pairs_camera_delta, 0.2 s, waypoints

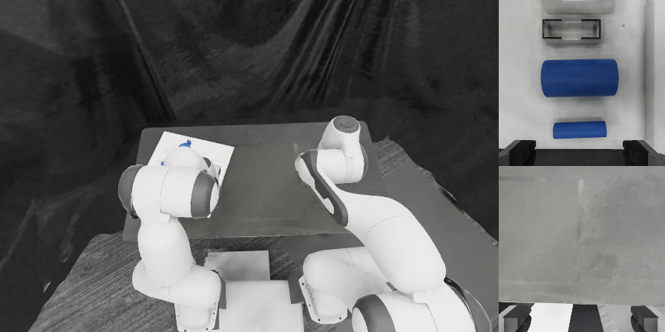R 257 16 986, 0 46 89, 100 -5 3, 78. L -170 125 1240, 1 47 88, 26 -86 45, 67. Camera 1197, -1 -47 -88

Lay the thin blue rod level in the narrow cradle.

L: position x=-5 y=+1 z=+5 rotation rx=+0.0 ry=-0.7 rz=-1.3 grip=+1
